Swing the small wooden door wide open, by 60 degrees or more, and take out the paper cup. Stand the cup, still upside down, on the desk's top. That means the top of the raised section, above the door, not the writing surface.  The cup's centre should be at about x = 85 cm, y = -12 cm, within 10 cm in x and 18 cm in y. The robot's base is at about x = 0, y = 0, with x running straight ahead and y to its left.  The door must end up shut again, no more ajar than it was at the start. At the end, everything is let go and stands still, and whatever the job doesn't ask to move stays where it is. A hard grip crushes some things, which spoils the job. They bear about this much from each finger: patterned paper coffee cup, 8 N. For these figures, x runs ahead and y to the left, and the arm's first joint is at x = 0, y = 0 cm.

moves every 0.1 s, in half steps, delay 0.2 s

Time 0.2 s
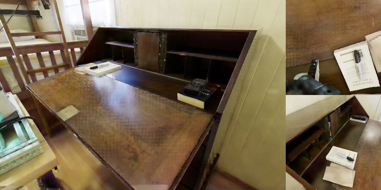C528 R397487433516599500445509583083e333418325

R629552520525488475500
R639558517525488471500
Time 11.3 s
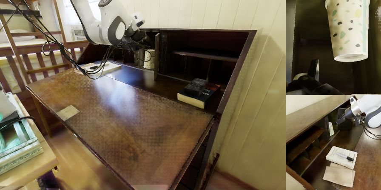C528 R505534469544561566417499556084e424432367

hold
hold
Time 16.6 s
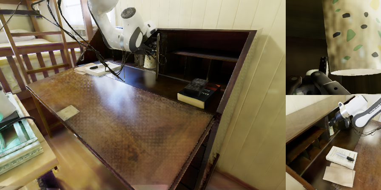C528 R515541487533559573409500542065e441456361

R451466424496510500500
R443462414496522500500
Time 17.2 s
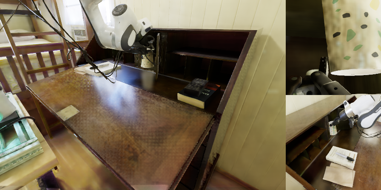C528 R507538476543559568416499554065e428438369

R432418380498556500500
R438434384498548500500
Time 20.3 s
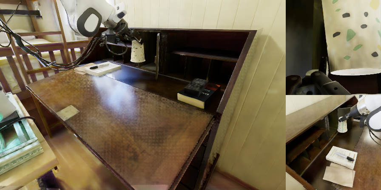C528 R497523459562560551437500578065e401418376

R483332479
R479326473500502502500
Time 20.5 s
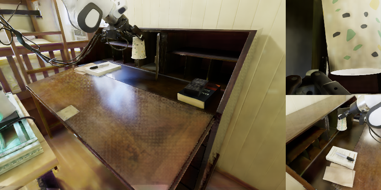C528 R498515460562559551437501577065e397415374

R479332467
R483348467498506504500
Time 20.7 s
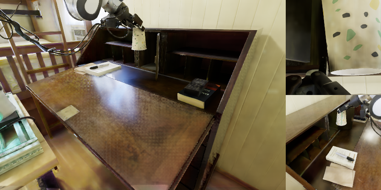C528 R498501460562559552436500576065e390411369

R485390472498506504500
R506406506500504506500
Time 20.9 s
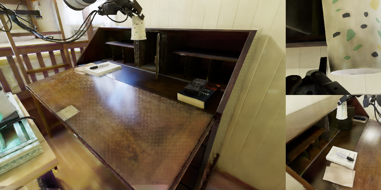C528 R498489458563558551436502577065e382408364

R529414531500502506500
R566444556
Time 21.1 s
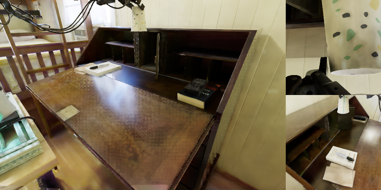C528 R498481457564559550437501578065e379407361

R591472575
R611504590
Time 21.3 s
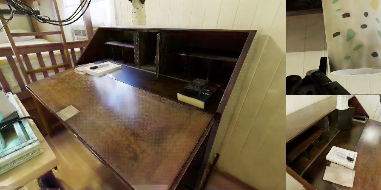C528 R500474460563559550438500578065e379407361

R623524600
R621530596
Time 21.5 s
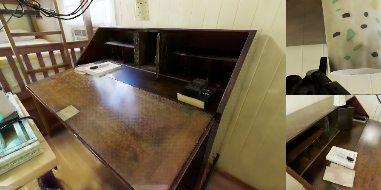C528 R506472465562559551438499578065e383409365

R615530590
R601524575
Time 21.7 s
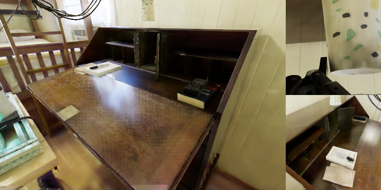C528 R516475474562560550437500578065e390413375

R590520561
R578518547
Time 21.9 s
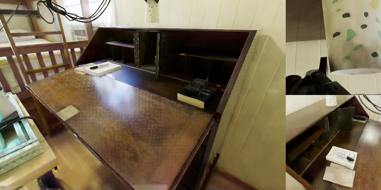C528 R522477480563560550437500578065e395416381

R569518540
R555516530
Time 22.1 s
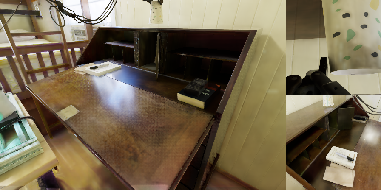C528 R526478483563560550437501578065e398420384

R545516525
R532514513
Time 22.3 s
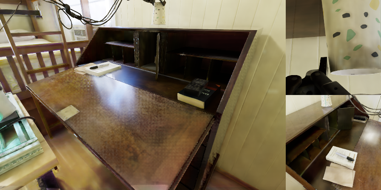C528 R529479485563560550437501578065e400422386

R522514505
R516512499
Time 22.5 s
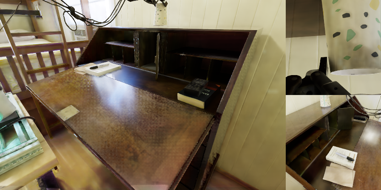C528 R531479487563560550437501578065e402423388

R512508496
R512506494
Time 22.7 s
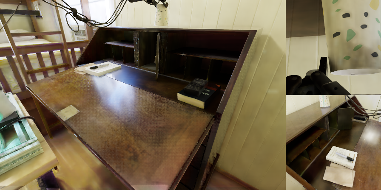C528 R531480488563560550438501578065e403424389

R510504494
R510506494
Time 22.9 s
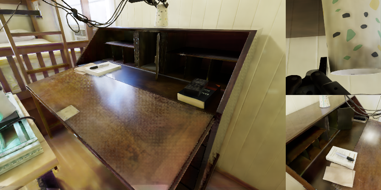C528 R532480488563559550438501578065e403424389

R510506494
R510506494500500502519
R506504496500500502519
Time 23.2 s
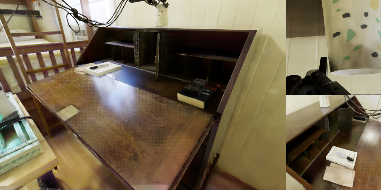C528 R532480487563560550438501578065e403425389

R504502500500500502517
R500500502500498500509
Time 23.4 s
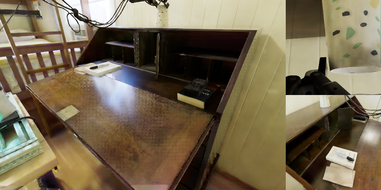C528 R533481487563560550438500578075e404425389

hold
hold
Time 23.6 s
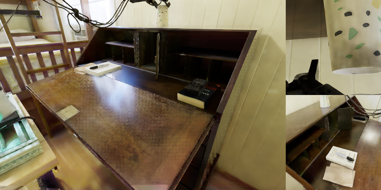C528 R533481487562560550437500578084e404425388

hold
hold
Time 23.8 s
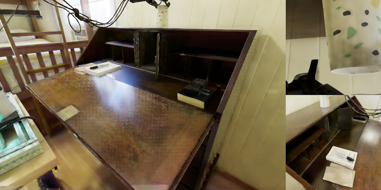C528 R533481487562560550437500578084e404425388

hold
hold
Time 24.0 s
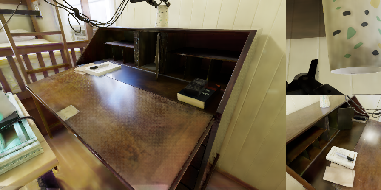C528 R533481487562560550437500578084e404425388

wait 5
R484488487
R467476473
R438472448
R411474423
R398492389496504506500
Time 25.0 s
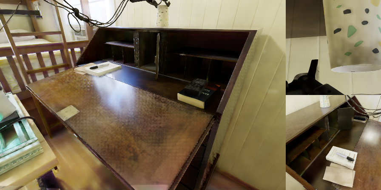C528 R532479486563559551437500578084e403423387

R395512365494508510500
R405532345492512512500
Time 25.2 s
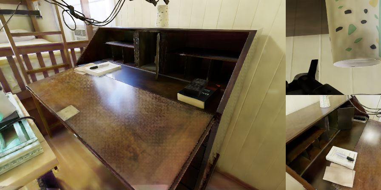C528 R528477481563559550437500578084e399420383

R412544335490514512500
R429564338492516514500
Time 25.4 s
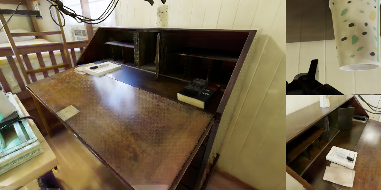C528 R523479472562562548439501579084e394415378

R443578346494518514500
R466596367498518510500
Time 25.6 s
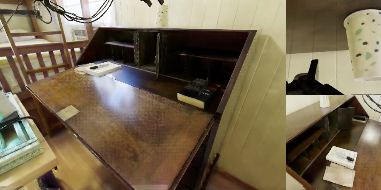C528 R520483460562565543442502581084e391412373

R486608386500516506500
R507618404502516502500
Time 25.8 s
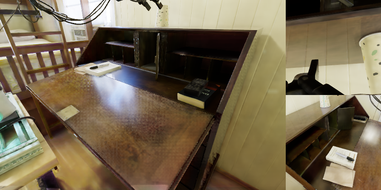C528 R518489450562568539446502584084e389411370

R523624415502514500500
R530624431500514498500
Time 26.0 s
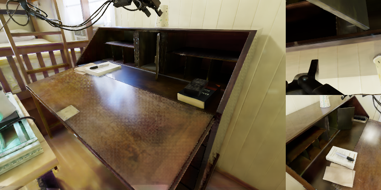C528 R518498442563569537449500586084e390411369

R534624439500512498500
R523622459502508498500
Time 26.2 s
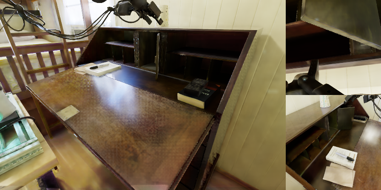C528 R520506437564569535452500588084e395413370

R511614480502502498500
R488590498502494498500
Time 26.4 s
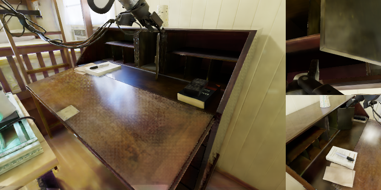C528 R523516432565569533455500589084e402416369

R470570507502490498500
R452542510502490500500
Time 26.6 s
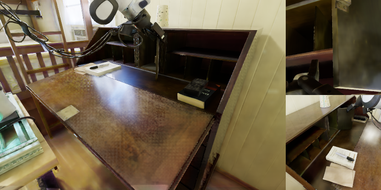C528 R523526432564569534453501588084e409420368

R438524512502490500500
R423508517502488500500
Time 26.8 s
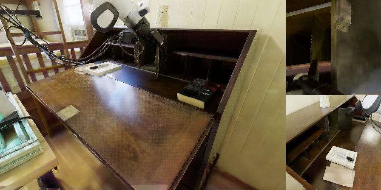C528 R522529432564569535451501587084e411421367

R409502521502488500500
R397498525502486500500
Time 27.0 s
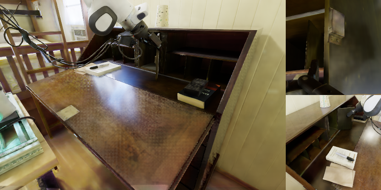C528 R518531433563568537449501586084e412421366

R389492532502486500500
R383488538502486502500
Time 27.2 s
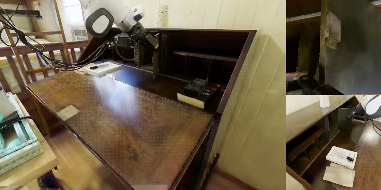C528 R513532436562568539446501584084e411421366

R383486542502486502500
R388486552502484500500
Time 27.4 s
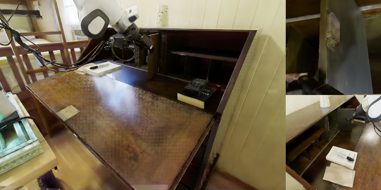C528 R506532440560568542442500582084e409420366

R394486560502484498500
R406488573502484496500
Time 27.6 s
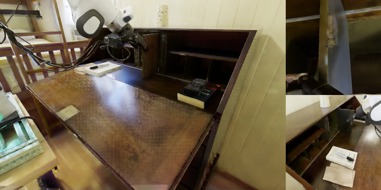C528 R499532444558568545439500579084e408419367

R417490585504484496500
R437490594506486496500
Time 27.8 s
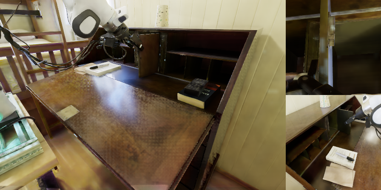C528 R493532450556567548435500576084e406418368

R453492598506488494500
R477496601506490494500e508522554
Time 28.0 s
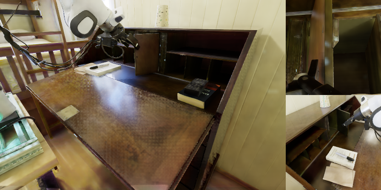C528 R487531457554566551431500573084e405418371

R497500602506490492500
R513502596506494492500
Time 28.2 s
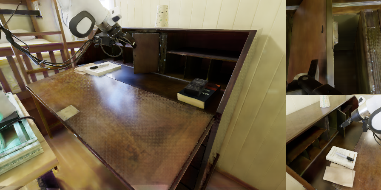C528 R484530464553565554429499571084e405419374

R525504589506496494500
R531506579506498494500
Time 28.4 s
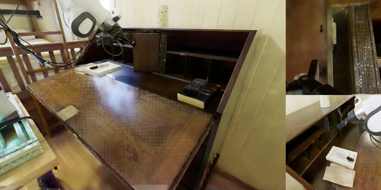C528 R483530471553564556427500569084e406421377

R534504571506498494500
R532506559504498494500
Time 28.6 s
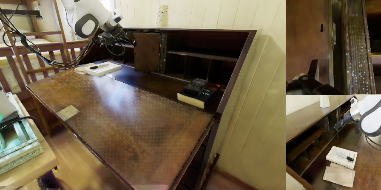C528 R485530477553562557427499568084e408423380

R530504549504500494500
R525504541
